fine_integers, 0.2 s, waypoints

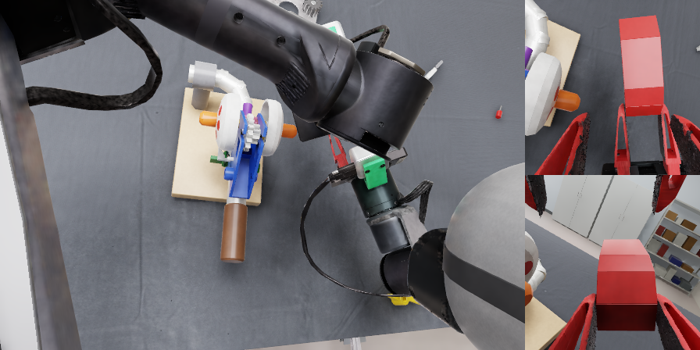R 393 -70 215, 97 25 2, 22 -87 44, 36. L 387 -24 275, 46 -30 -83, 14 -90 40, 54. Camera 153 198 700, 31 -25 -92, -10 -97 24
39311,-7039,21454,19791,7351,21328,3551,38663,-2358,27464,26778,3224,6229,5418

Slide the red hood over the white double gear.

39270,-6973,21402,19924,7258,21266,0,38699,-2985,27219,26526,3991,6312,5406
